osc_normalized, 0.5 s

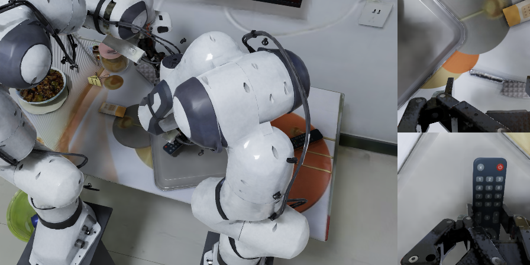R 326 -3 88, 0 0 -100, 50 87 0, 37. L 477 145 207, 0 0 -100, 38 92 0, 88. Camera -353 -228 1136, 56 14 -82, 24 -97 0

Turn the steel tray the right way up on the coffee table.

[0.046, -0.182, 0.023, 0.069, 0.001, -0.001, 1.00, 0.028, -0.143, -0.069, 0.000, 0.000, 0.000, -1.00]
